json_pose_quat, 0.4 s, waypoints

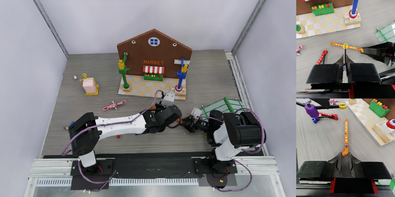R 231 -165 19, 47 84 -28, 87 -49 1, 24. L 240 -60 119, 76 -23 -60, -30 -96 -1, 4. Camera -162 7 966, 50 1 -87, -1 -100 -2
{"right": {"position": [0.231, -0.165, 0.019], "rotation": [0.298, -0.688, -0.407, -0.522], "gripper": 0.024}, "left": {"position": [0.240, -0.060, 0.119], "rotation": [0.061, 0.885, -0.137, 0.441], "gripper": 0.004}}

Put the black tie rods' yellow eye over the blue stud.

{"right": {"gripper": 0.000}, "left": {"position": [0.224, -0.117, 0.083], "rotation": [0.106, 0.872, -0.213, 0.429], "gripper": 0.000}}
